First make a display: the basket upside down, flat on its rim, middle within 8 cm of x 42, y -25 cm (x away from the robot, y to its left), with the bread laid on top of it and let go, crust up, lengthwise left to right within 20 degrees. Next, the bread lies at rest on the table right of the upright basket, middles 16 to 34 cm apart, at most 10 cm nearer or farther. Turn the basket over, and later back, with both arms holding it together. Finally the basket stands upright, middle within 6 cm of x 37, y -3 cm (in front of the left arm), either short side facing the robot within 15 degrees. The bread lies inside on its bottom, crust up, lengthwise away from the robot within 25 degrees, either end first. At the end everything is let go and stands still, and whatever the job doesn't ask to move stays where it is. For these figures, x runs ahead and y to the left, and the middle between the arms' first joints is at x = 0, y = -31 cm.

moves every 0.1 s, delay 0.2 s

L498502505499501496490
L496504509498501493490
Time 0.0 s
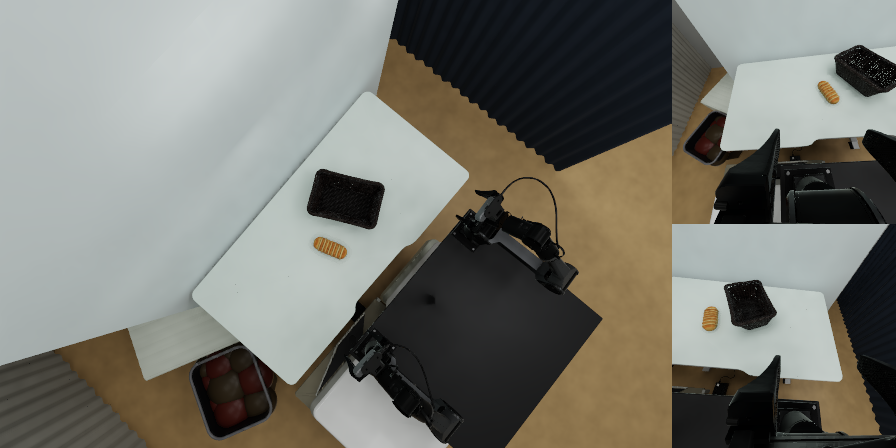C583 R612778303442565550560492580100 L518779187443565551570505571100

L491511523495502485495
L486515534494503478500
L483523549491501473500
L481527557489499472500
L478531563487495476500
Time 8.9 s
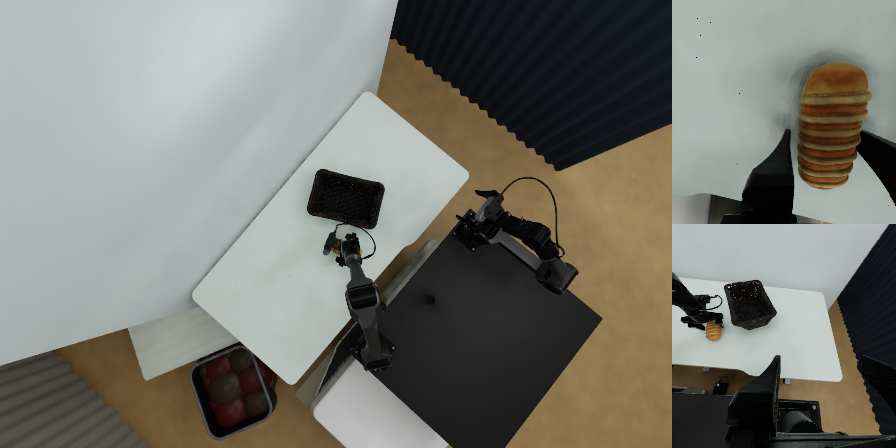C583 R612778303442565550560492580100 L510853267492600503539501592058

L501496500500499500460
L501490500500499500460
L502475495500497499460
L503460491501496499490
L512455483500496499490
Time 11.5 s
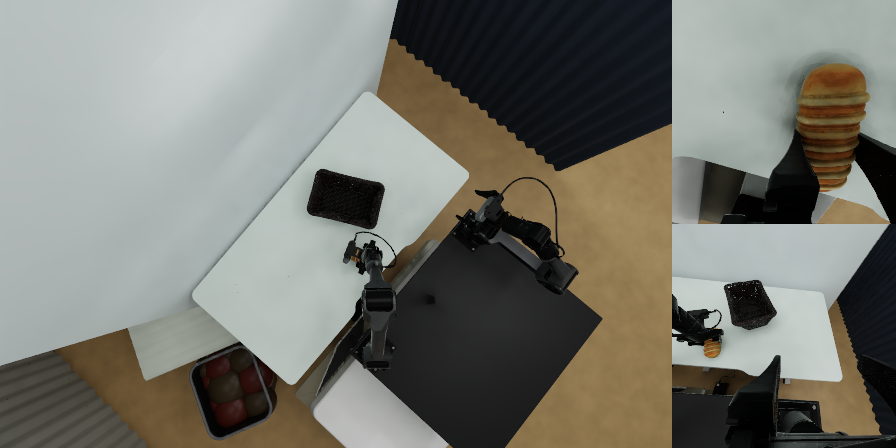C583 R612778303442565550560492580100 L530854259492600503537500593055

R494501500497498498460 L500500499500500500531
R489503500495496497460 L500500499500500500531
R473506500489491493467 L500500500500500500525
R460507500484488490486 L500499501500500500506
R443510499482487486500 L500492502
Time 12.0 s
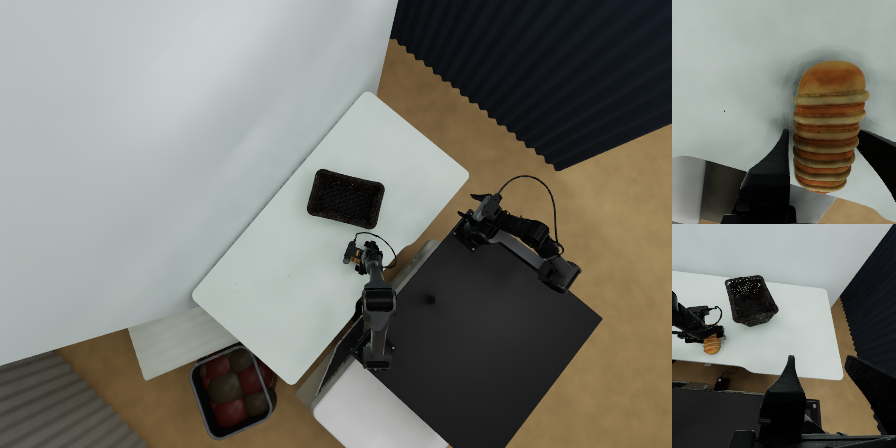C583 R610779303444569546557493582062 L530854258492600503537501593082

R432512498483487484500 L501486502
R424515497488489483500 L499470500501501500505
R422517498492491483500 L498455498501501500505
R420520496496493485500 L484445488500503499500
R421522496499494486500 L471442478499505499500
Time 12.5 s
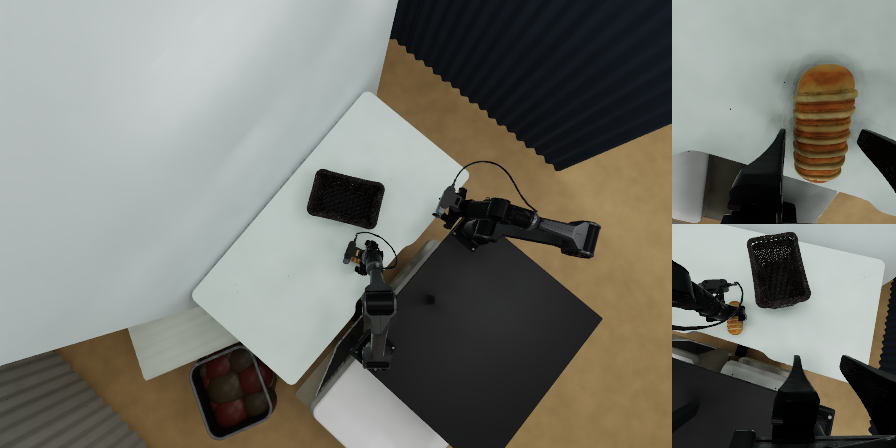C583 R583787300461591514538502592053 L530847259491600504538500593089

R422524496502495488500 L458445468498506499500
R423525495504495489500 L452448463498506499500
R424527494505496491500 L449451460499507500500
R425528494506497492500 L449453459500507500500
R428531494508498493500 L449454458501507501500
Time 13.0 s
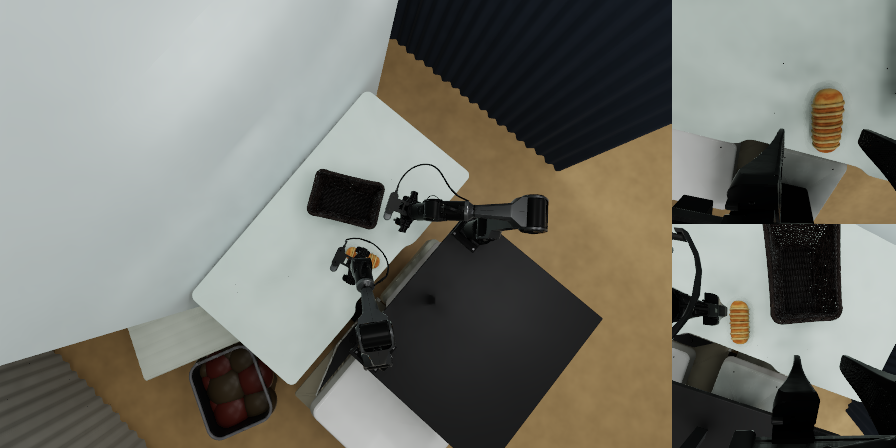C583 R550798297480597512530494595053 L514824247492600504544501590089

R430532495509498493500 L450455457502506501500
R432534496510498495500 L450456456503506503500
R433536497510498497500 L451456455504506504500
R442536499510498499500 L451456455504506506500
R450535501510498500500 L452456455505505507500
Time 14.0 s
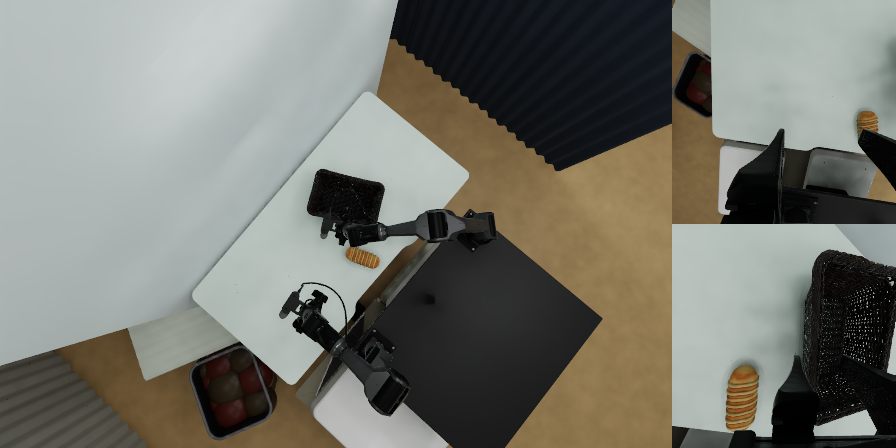C583 R506826292486594530521474594053 L475792212480597512555501583089

R498497504 L495490498
R498498504 L497492500
R499498503 L498493501
R500500503 L498494502
R501501502 L498494501
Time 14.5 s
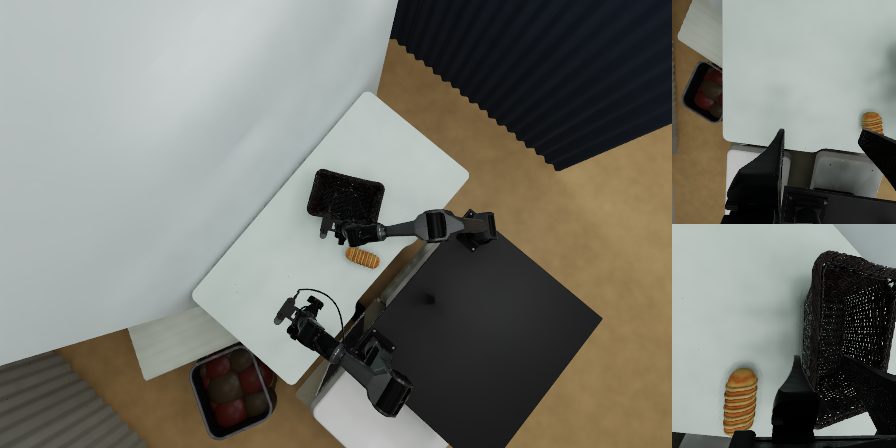C583 R505825293485594531522473594053 L473790210478597513557502582089

L498494501
L499496500
L500498500
hold
hold
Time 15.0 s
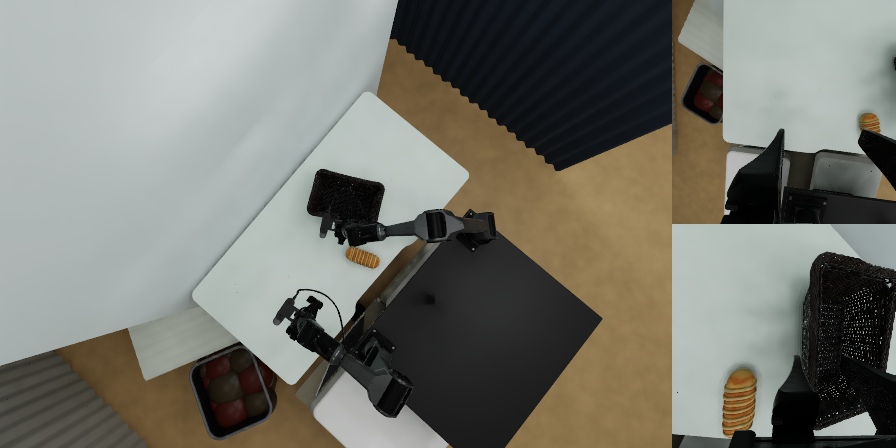C583 R505825293485594531522473594053 L472788211478596514557501582089

hold
R499506502
R499512505
R496525510
R493535514
R492533512
R493527509
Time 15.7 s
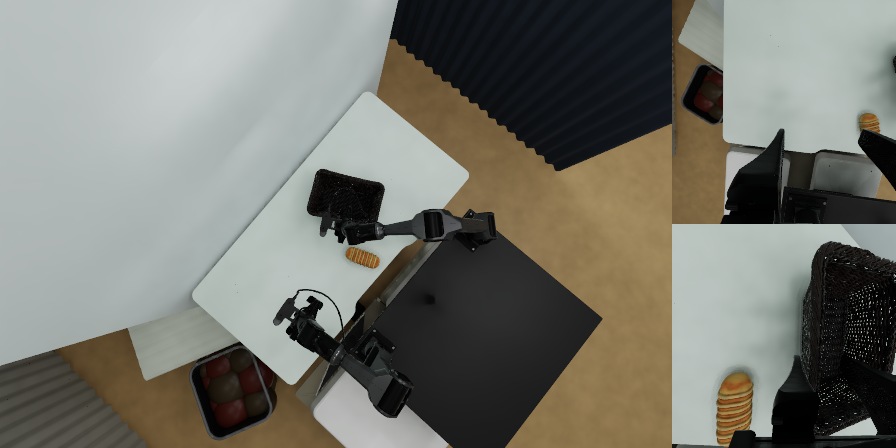C583 R505832296486594531522472593053 L472788211477596514557501582089

R494513504500499502460
R493503500500499502460
R494499499500499502463
R495498499500500502482
R496491499500499502487
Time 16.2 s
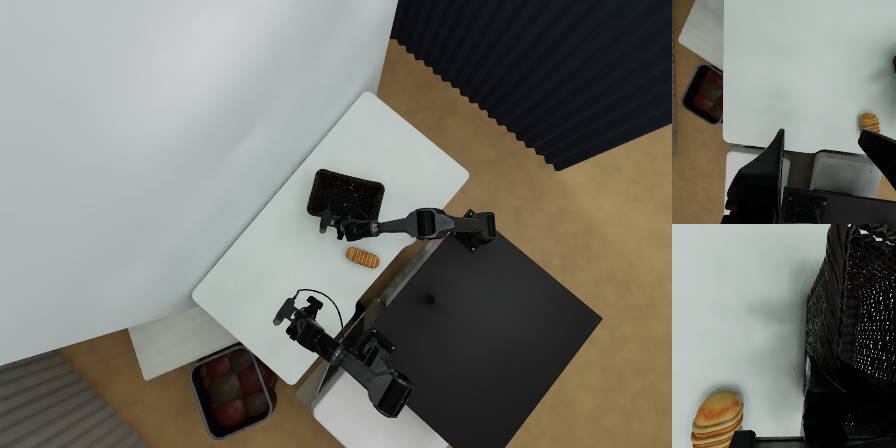C583 R504840299487594532522472593015 L472788211477596514557501582089

R496484499500499502487
R497468502500490502487
R499451505500481501490
R502448510501467501490
R505453514501459502490
R509469515501456502490
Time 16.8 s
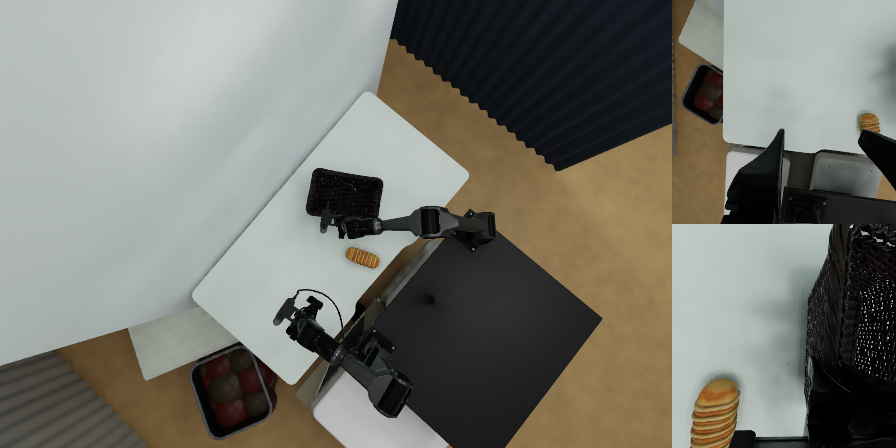C583 R505830301483594529507472596015 L472788211477596514557501582089

R511481514501456502490
R512493512501459503490
R512499511501461504490
R511509510501465504490
R511515510501467505490
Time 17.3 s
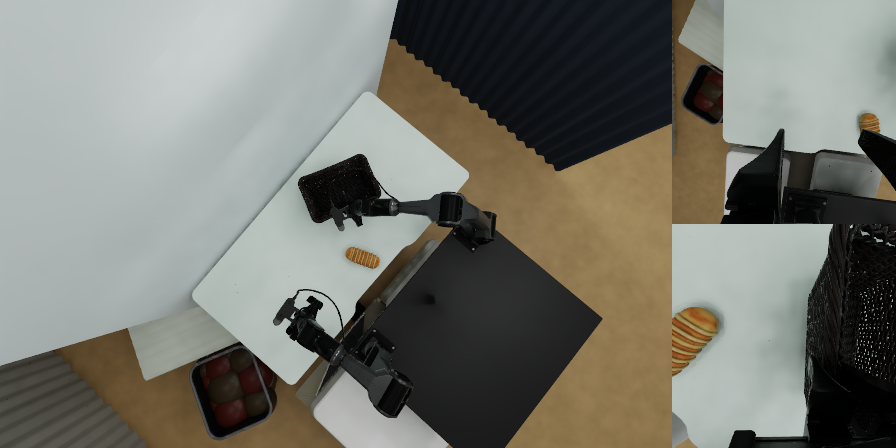C583 R512826307473595513452475584015 L472788211477596514557501582089

R507523507502475505490
R503530505502481505490
R498527503501490505490
R496520502501495504490
R494507502501499505490
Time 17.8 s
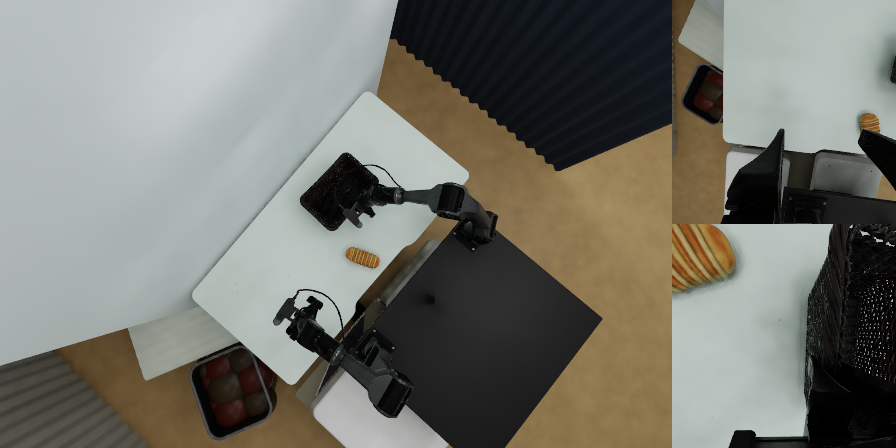C583 R518838310469595502426475563015 L472788211477596514557501582089

R496503500
R498501499
hold
hold
R499500499500501501539 L498504506501503499477
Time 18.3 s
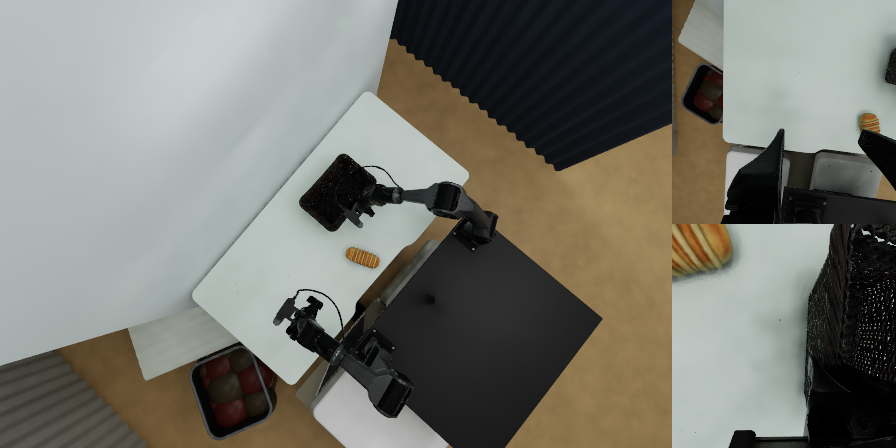C583 R516840311466594503427472562015 L472788211478596514557501582089

R500500499500500500539 L497508511501506498477
R503494499500500500529 L494520526503515494488
R506488498499500500509 L489529540504522492500
R512473498 L485538555508530492500
R516460499 L483543563510534492500
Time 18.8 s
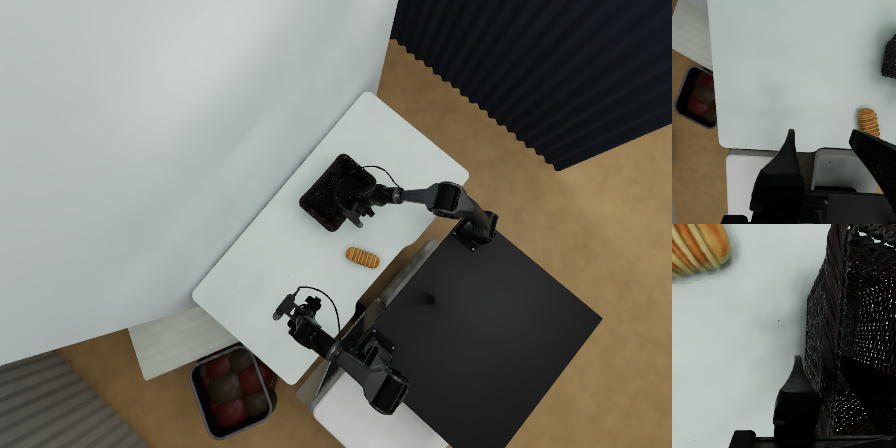C583 R516839311465594503427471562051 L472793215484597517564497577067

R526458509492509497500 L485547568513537493500
R534463519485518494500 L486548569515537494500
R539472536477528492460 L489548570517537497500
R541479545471534492460 L491547570519536498500
R537487557468536495463 L494547571521536501500
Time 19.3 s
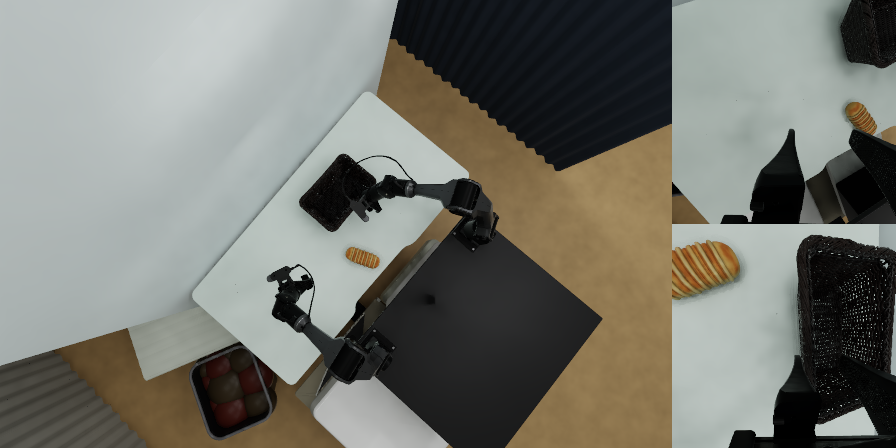C583 R526824317468595497438482576038 L465814241512593535592476532067

R531491564467536499482 L496547570523536502500
R525503564466534502500 L501547569526535504500
R522513561464533504500 L505547569528535504500
R515521552464532507500 L516537571532534503500
R510525546464532510500 L526526573536534502500
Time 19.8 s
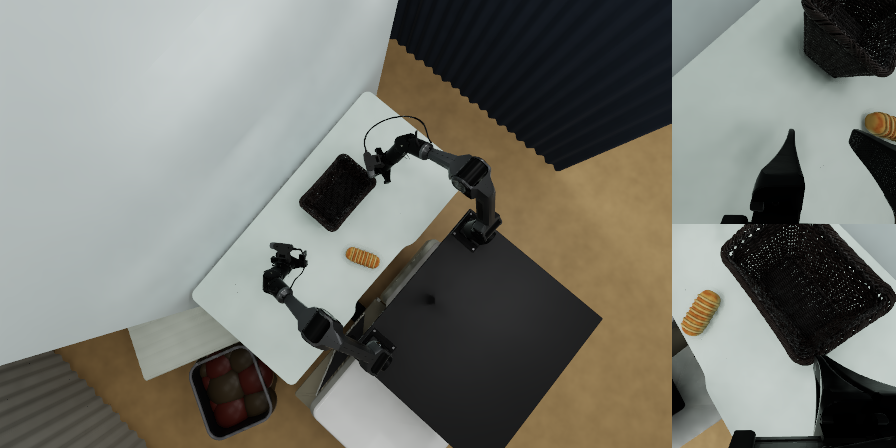C583 R538824345461588474486523596000 L462836269531579553595478478067

R501528538465531513500 L536512566535530500500
R496529534466531515500 L541502557533527498500
R483522521469526515500 L536499540523518497500
R472516511471522515500 L528499526514511497500
R459506493476513514500 L517500513507505498500
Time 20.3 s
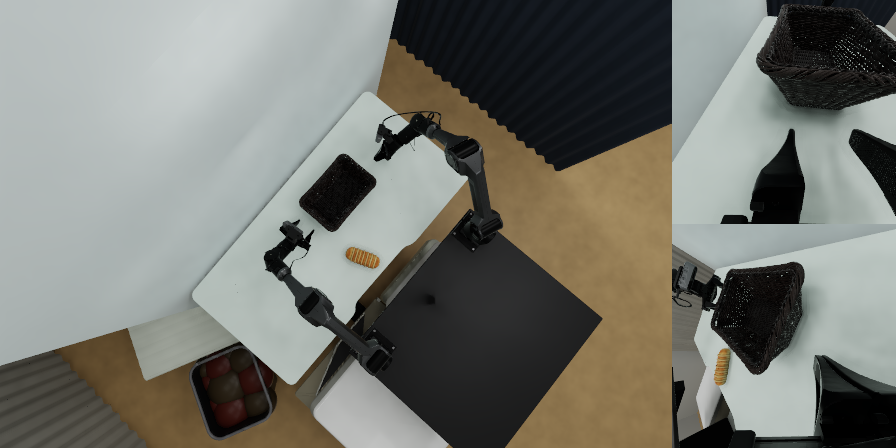C583 R540839363433564462522565572000 L472844294553552567578499438067

R451500479479506512500 L509499506503503499500
R459497475486501509500 L506499503
R471497477491498506500 L505499502
R485495485496498504500 L506500501
R494494493498498503500 L506500501
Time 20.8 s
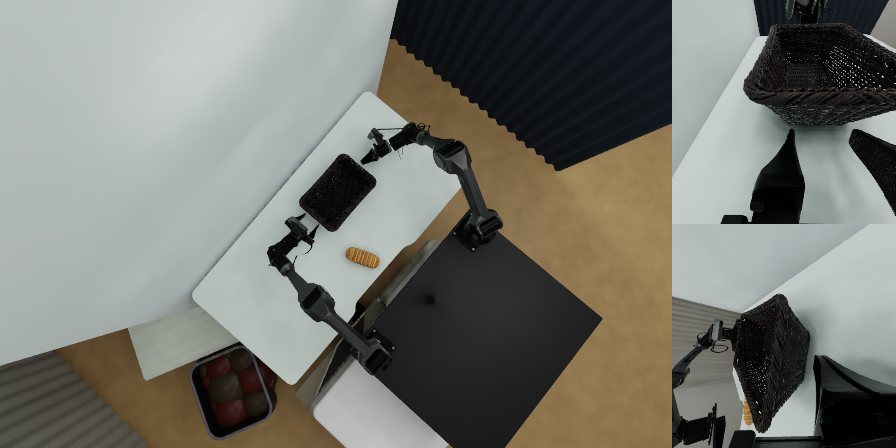C583 R525844358421546459523583551000 L475844297555548568577502436067

R497493496499498502500 L505500501
R498494496499498502500 L504500502
R498494496499498502500 L502500501
R498494496499498502500
R498495496499498502500
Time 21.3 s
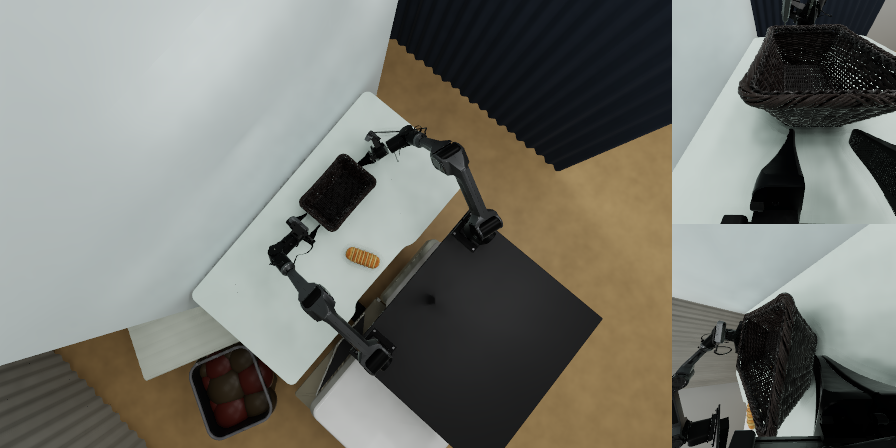C583 R523844357421545459522584550000 L476844297557548567576501434067

R498495497
R499497498
hold
hold
hold
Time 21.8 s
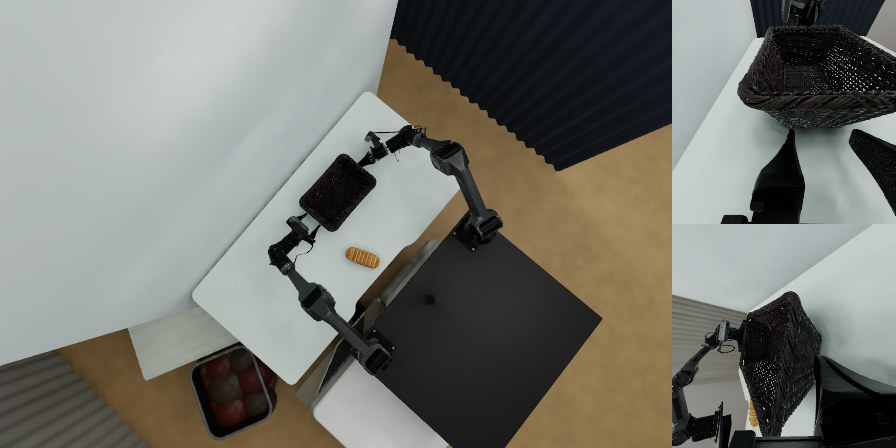C583 R523842356421544457520585549000 L476844297557548567576501435067

hold
R497500495 L504500502
R494500489 L509500504
R491501483 L515501509
R489502479 L517499514
R489502479500498499500 L516496515
R491501480500497499500 L514494513501501501500
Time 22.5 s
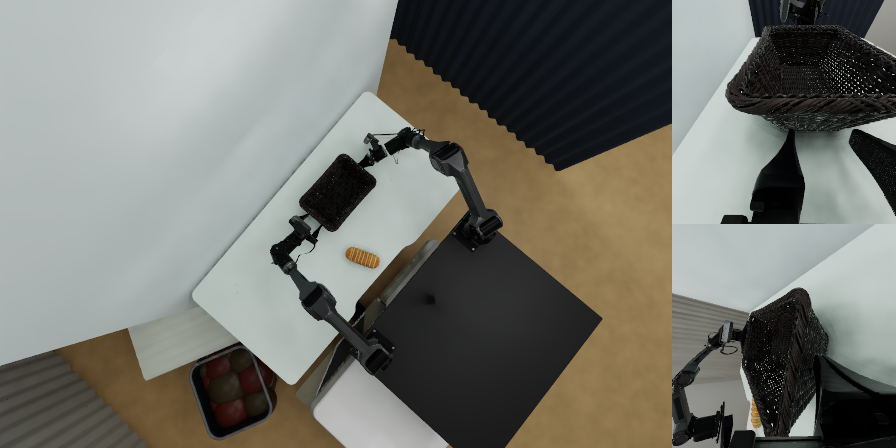C583 R521842352421542456519585549000 L481845299558547566575500434067

R490499473498493500500 L520492514502502500500
R489498465497491501500 L527490516503504498500
R488496458495489502500 L533487519503505498500
R486495451493488502500 L539484521504506497500
R487488452487492500500 L538478520504506496500
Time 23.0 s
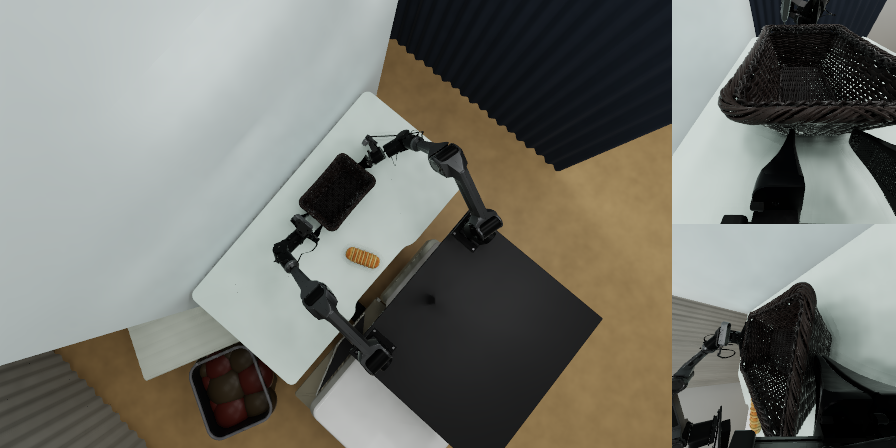C583 R520842352420544459521584549000 L480845299557548567576500435067

R488482453481495498500 L538471520504506496500
R487474453474499497500 L538462519504505494500
R486468453470501496500 L538455519504504492500
R485465452464503494500 L539452515502500487500
R483465449460503491500 L539452511499497483500
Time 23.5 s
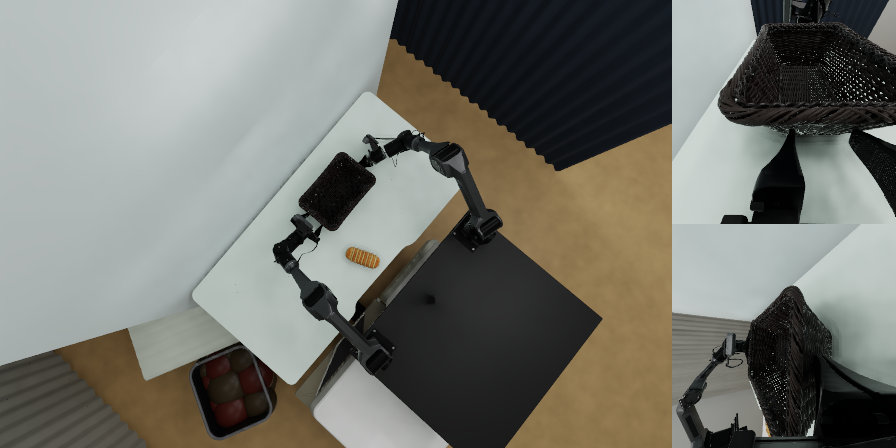C583 R520839352418541461528589535000 L481842299557547568577499436067

R479467445457502489500 L539454504495493475500
R474469442457501487500 L537457499492489469500
R468475437461497487500 L533459495490485464500
R465481433464494488500 L528460493489483462500
R462485428468490491500 L517455493488480463500
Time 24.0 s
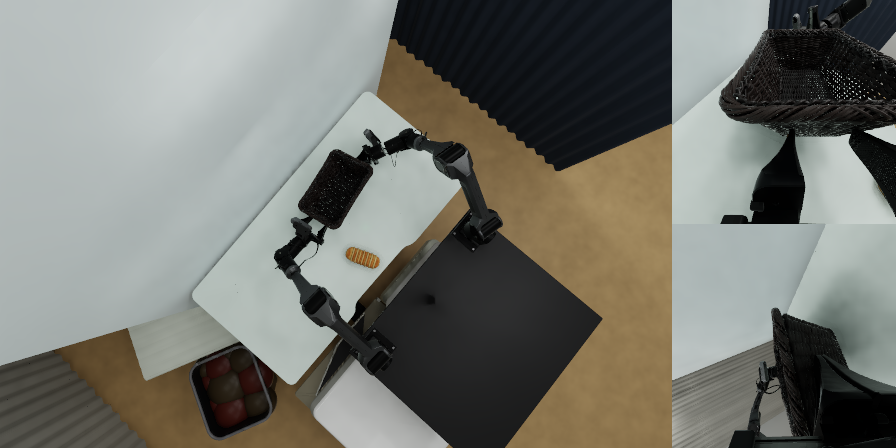C583 R515826353413534465544587476000 L487831294557537573582467453067

R459485424469487493500 L507450493486479463500
R457482417468486494500 L493445497487477466500
R457479410466485493500 L482444501488476469500
R460470406464487491500 L473448508491477474500
R461459403462489490500 L469455513493479477500
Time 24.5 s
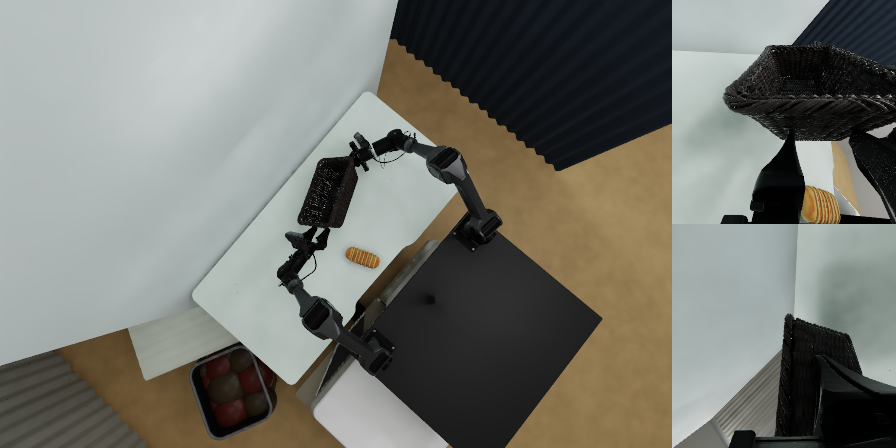C583 R502823348413532463548566442000 L485814286548527584565425488067

R462449403461492489500 L470465518494481479500
R461437403460494489500 L473472520493484480500
R465437405462497488500 L485485520489486477500
R469441407465498488500 L497498520485488474500
R477453412473496490500 L515515516481490469500
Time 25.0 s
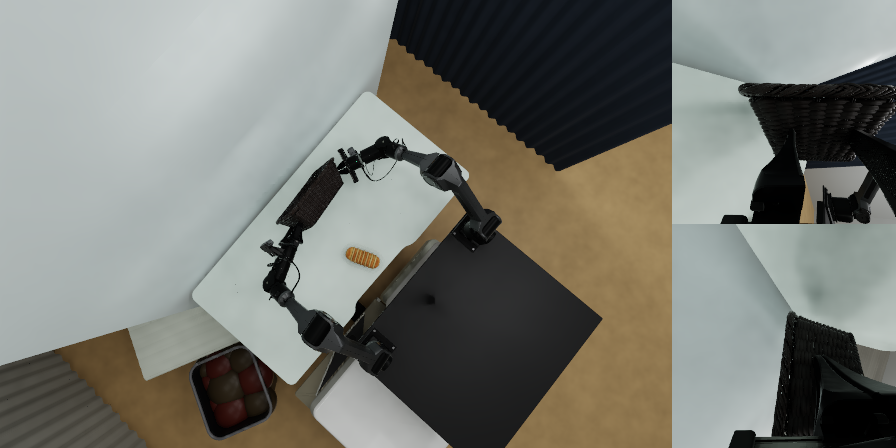C583 R492817337413535465544520412000 L460795286521521595538408512067

R482462418480493492500 L529528513479493465500
R487469423487490495500 L544535509479497461500
R489474427492488496500 L556536507480500458500
R491478429496486497500 L564532506482502456500
R493481430498485498500 L568527505484503455500
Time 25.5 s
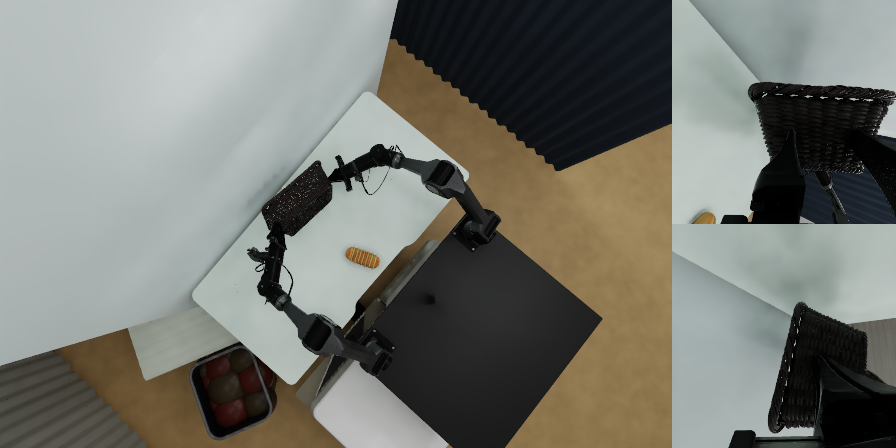C583 R490816330416545470531495405000 L449801283503537593484408537067

R495489429498483497500 L572525504485503455500
R497497427498481496500 L573524503486502455500
R501510425497480494500 L575528502485502456500
R505521423496480492500 L575531502484501456500
R508537422495480490500 L574538502483501458500
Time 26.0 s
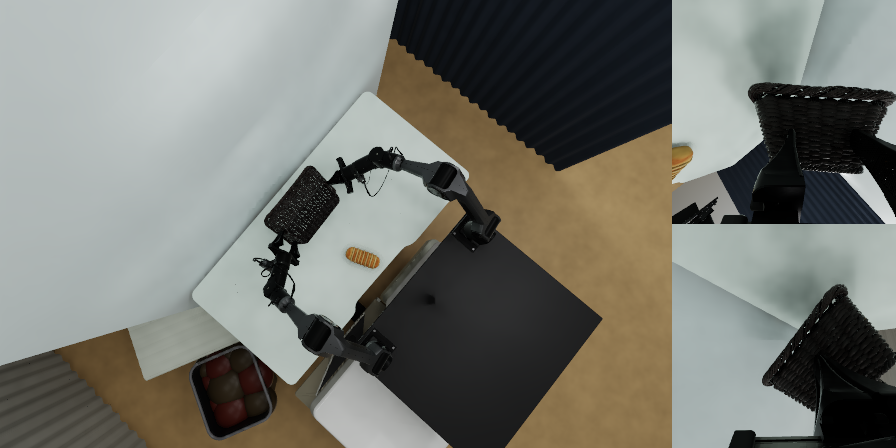C583 R493818329421555472532498405000 L457816276511553584432442545067

R511550421494480488500 L573543503483501460500
R510554423494481488500 L567539507485502468500
R509550424494481489500 L560532510487503475500
R506537425493481491500 L551519514491505484500
R503526425493482493500 L544510517495507490500
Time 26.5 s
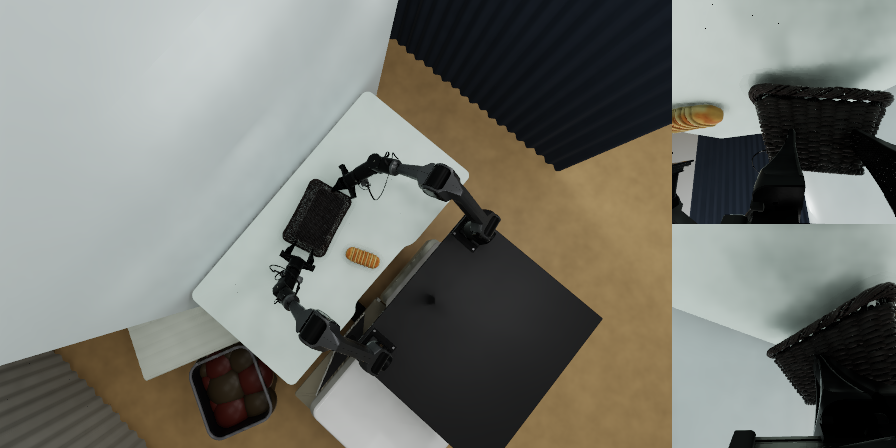C583 R498837326431567473534497406000 L470838269526565571410490542067

R499511425491482496500 L538505517498507493500
R496501425490482499500 L532500518500506494500
R495499424489482499500 L532499517500507495500
R496499424489482499500 L532499517501507495500
R496499424489483499500 L532499517501506495500
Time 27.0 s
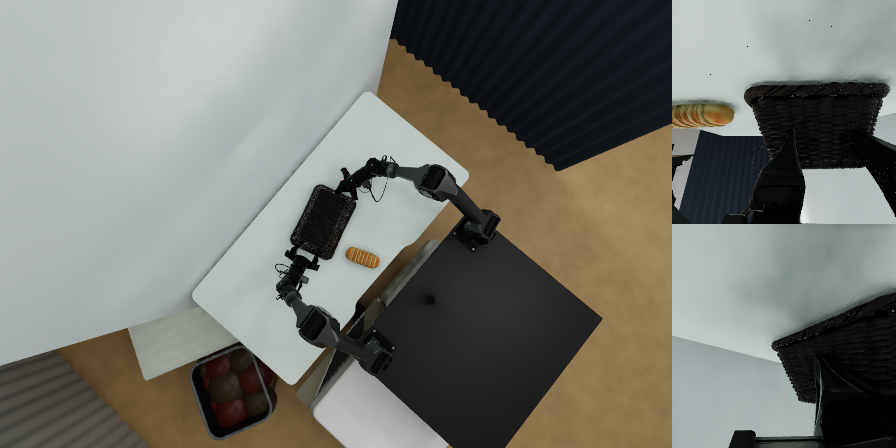C583 R500844326434571474535499406000 L473840269529567568409496542067

R496499424489482499500 L532499517501507495500
R496499424489483499500 L532499517501507495500
R496499424489483499500 L532499517501507495500
R496500436491485499500 L525503512500505496500
R497502447493488498500 L519507507498504498500
R500504469496492498500 L510510497496502499500
R502506492500497498500 L501512487495500500500
R507501501500497498500 L498507474495502501500
R512497510499497498500 L494501462495504502500
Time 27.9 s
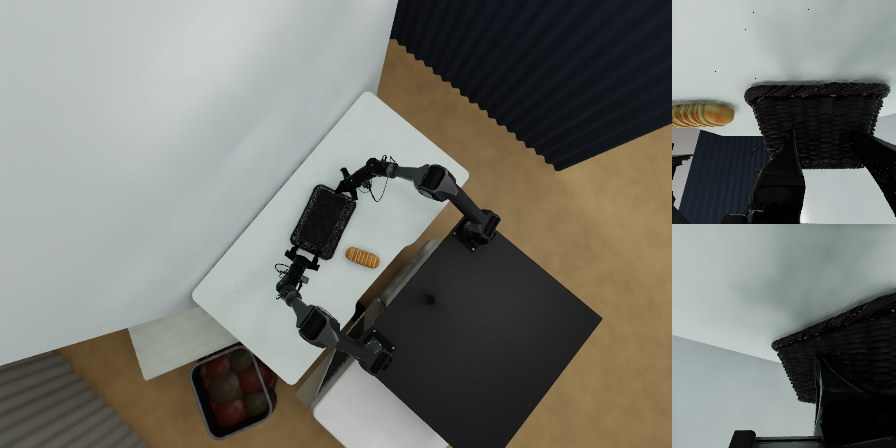C583 R500844326435571474536499407000 L473840268529567568409497542067

R516491521 L505487456494515508524
R518485531 L517474457493526513524
R515484530 L540467462492539516512
R511486524 L556465466490545517500
R507492513 L567473478489549516500
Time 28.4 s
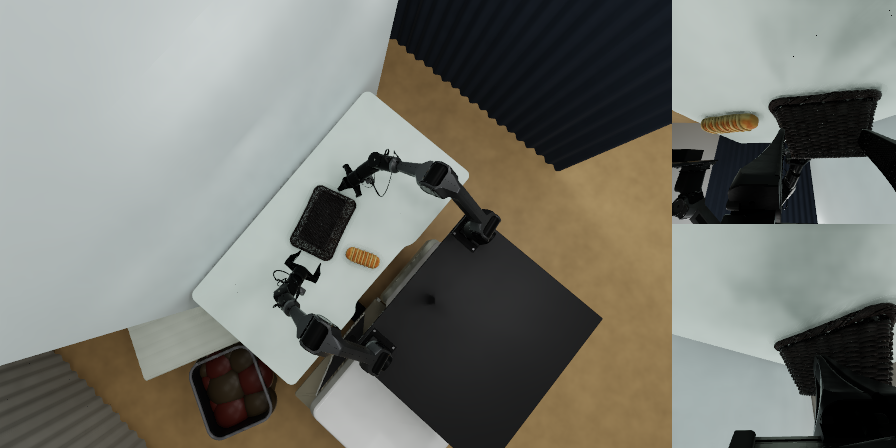C583 R504841331437571470539497408000 L475836256534574558418493557089

R504497507 L569481487489550516500
R503499504 L567491497489549517500
R502499504 L565497503490547518500
R502499504 L561506510492546518500
R502499504 L556511517495545517500
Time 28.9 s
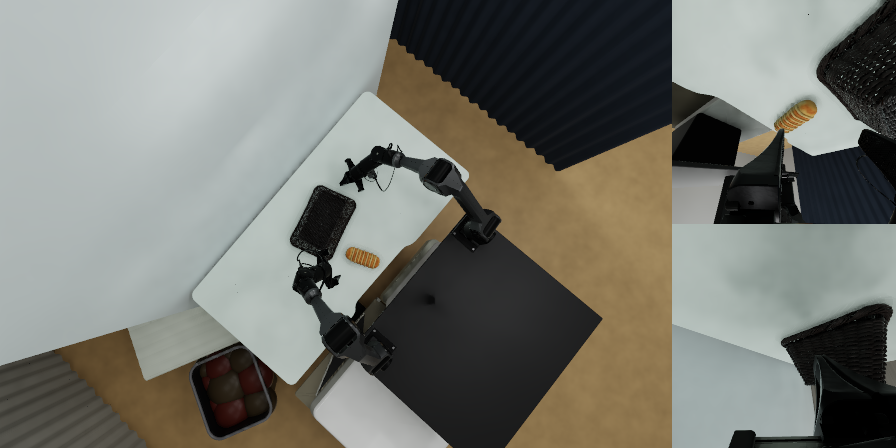C583 R506838334436571470539497408000 L506826252542589515483491598090

R502499504 L542524520496536511500
R501499504 L530538520494528505500
R501500503 L516537512495516501500
L507530505497509501500
L501516500499505501500
